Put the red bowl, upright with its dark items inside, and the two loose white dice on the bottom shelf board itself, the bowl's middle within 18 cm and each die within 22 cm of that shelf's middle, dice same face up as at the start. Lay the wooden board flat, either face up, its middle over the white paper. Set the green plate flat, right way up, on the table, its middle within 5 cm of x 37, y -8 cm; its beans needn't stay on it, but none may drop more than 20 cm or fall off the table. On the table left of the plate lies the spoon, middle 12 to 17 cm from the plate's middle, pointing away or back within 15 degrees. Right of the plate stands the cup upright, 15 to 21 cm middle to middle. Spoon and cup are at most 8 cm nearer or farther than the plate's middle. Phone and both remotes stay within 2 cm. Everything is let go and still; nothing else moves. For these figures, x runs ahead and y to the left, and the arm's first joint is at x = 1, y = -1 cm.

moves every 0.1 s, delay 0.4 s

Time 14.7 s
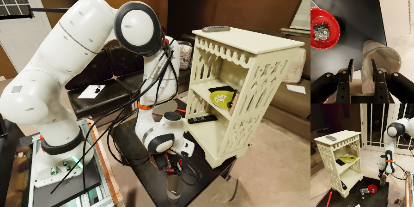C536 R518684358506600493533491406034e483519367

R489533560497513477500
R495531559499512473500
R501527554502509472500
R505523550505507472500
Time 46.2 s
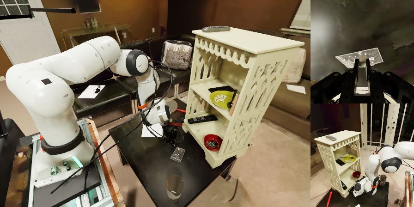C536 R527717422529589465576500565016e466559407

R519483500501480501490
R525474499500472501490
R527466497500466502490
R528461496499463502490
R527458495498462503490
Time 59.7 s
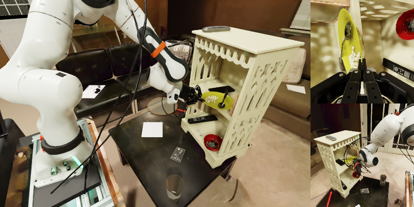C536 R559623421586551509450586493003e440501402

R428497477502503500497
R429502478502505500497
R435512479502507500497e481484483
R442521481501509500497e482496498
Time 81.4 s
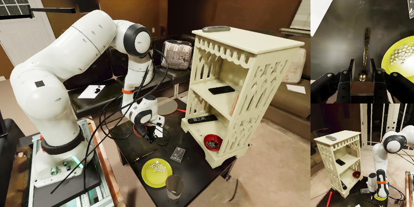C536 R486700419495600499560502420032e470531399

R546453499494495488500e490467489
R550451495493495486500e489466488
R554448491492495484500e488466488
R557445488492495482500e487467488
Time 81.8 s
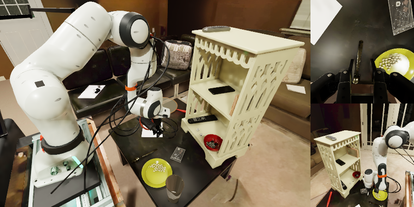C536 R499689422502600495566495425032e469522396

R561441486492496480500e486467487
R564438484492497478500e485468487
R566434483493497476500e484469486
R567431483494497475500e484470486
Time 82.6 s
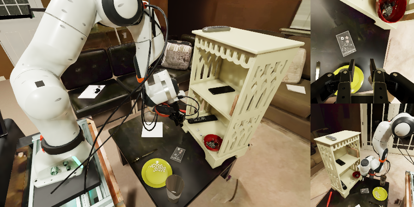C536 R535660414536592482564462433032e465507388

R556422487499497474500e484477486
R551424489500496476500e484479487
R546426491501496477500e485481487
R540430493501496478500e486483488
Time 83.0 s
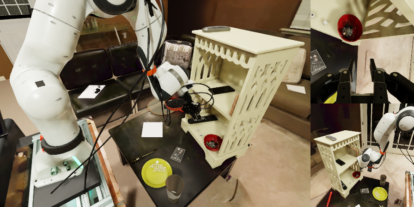C536 R560636406562575478550441437032e461499382

R534435495502496480500e487485489
R528442497502495483500e488487491
R522450498502495486500e489489492
R517459500501495488500e491490494
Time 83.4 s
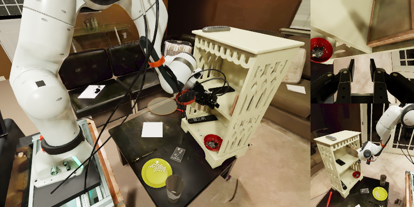C536 R577613400579557479534429438032e458494378

R511469502501496491500e492493495
R505480504501496494500e494495497
R500489505501497496500e495496499
R497495505500497498500
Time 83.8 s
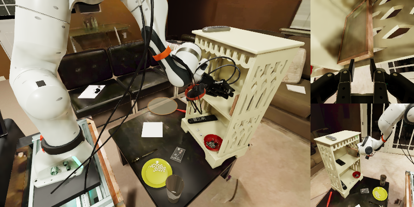C536 R587597397588544481524425438032e456490375

R495498506500497499500
R495499506500497499500
R495499506500497500500
R495499505500497500500
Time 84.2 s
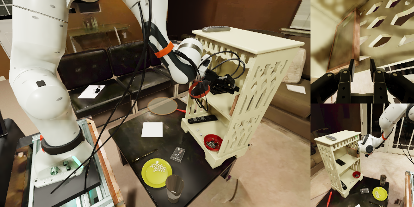C536 R589592397590539482520425438032e455489374

R495499504
R495500502
R495501500
R496501499
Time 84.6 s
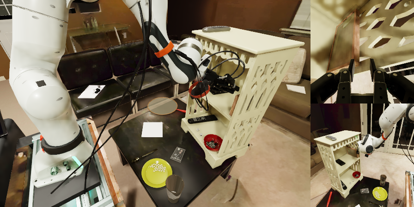C536 R589592398591539483521424438032e455489374

R497501499
hold
hold
hold
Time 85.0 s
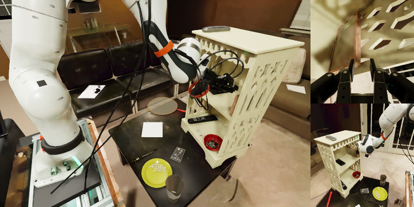C536 R588592398591538484521424438032e454489375

hold
hold
hold
hold
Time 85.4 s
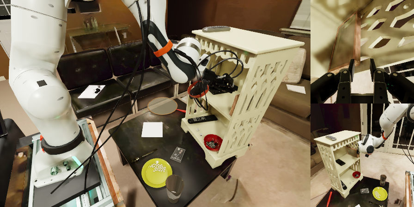C536 R588592398591539484521424438032e454489374

hold
R505501501
R509502502
R515504504
R520506506
R525510507
R528514507
R527519506499500500495
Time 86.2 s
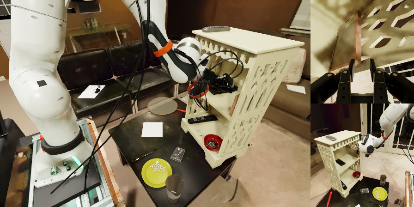C536 R588591398591539485522425438032e454489374

R525522504500501500495
R517526502
R511528500
R507526500
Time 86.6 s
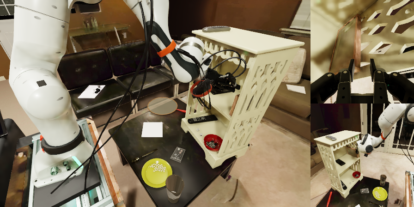C536 R592592400591538485522424438031e456491376

R506522500
R507515500
R508510501
R508509501
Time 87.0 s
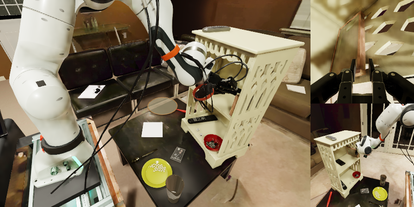C536 R594597399591539485522424438027e459494378

R508509501
R507509503497500499500
R506509506495500498500
R505509509491500497500
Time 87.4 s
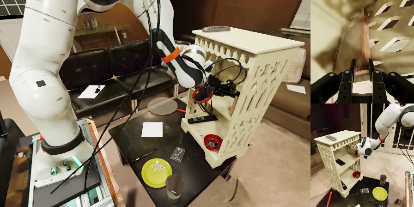C536 R594599399591539485522425438027e460495379

R502510511488500496500
R500510514486501495500
R498510516484501494500
R498511514485502495500
R498510511487502496500
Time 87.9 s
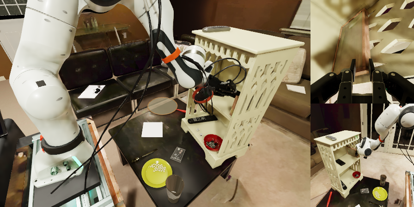C536 R594600400592537484521422441027e460496380

R500510505491502498500
R501509500494502499500
R504503499496503500500
R505498499498503501500
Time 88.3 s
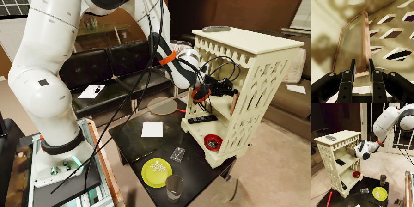C536 R594600404594530481517415451027e460498384

R506494498498503501500
R507491496498502501500
R506493495498502501512
R504496495498502501512
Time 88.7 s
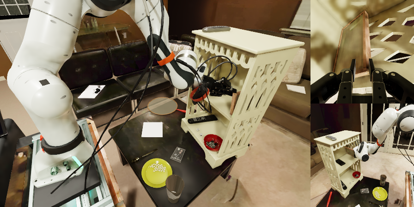C536 R594600406594528480516413454027e459499385

R502498496498502502510
R501499497498502502500
R501499497498502502500
R501499497499502502500
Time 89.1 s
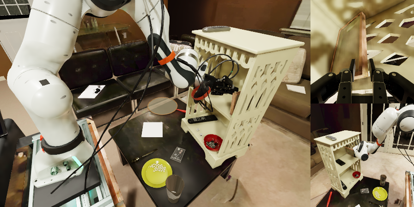C536 R595598406594527480515412454033e459499385

R501499498
hold
hold
hold
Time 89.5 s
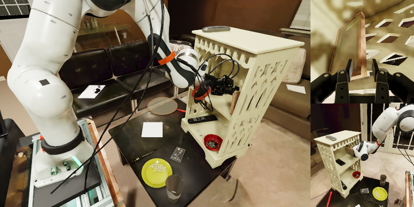C536 R595598405594527478515412455039e459499385

hold
hold
hold
R500502501503500501500
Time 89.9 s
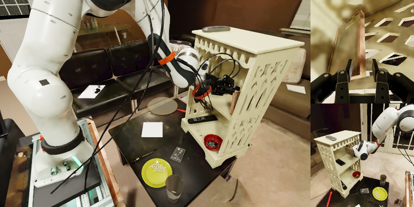C536 R596598405593528478516412455039e460499385

R501503501506500502500
R504505501511500504500
R506507501516500505500
R507508502518500505500
R507508502519500505500
R507509504519499505500
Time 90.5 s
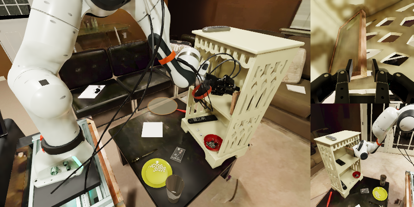C536 R595598405593530479518413454039e460499384

R508509505519499505500
R508509505519499505500
R508510504519499505500
R508511504519499505495
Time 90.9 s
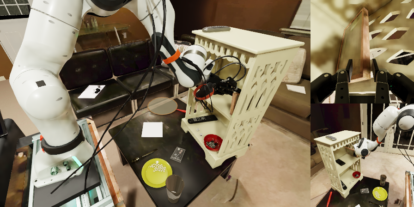C536 R597601405590541485523425438039e463499380

R509513504519499505495
R509514505519500505495
R510516505519500505500
R510516505516500505500
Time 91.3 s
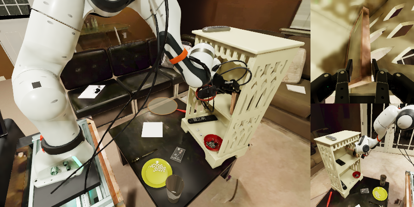C536 R599602406588548492528438427039e465499377

R510517504513500504500
R508515504508500502500
R506514504505500501500
R505513505503500500500
